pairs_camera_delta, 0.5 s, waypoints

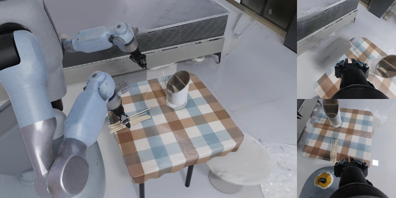R -88 118 1126, 26 57 78, 52 60 -61, 12. L -23 -180 1439, 33 44 83, 87 19 -45, 19. Camera 977, 0 -74 -67

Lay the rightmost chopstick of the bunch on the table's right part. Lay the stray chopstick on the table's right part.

R: position x=-29 y=+2 z=+133 rotation rx=-10.9 ry=-8.0 rz=+13.0 | L: position x=+127 y=+63 z=+71 rotation rx=-13.4 ry=-30.1 rz=-11.3 grip=-1
